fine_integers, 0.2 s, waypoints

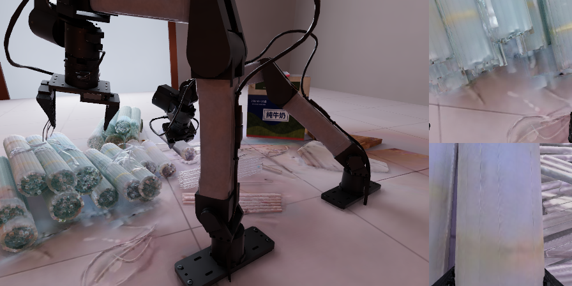R 479 100 69, 56 -7 -83, -7 -100 3, 45. L 271 408 241, 27 15 -95, -17 -96 -20, 93. Camera -311 456 383, 78 -52 -34, -55 -83 0
47902,9952,6916,29509,-873,9058,4456,27089,40784,24145,-29247,2946,-3840,9319

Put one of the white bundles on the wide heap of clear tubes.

46671,7966,14575,29532,-823,9408,0,27162,40815,24043,-29220,2927,-3863,9400
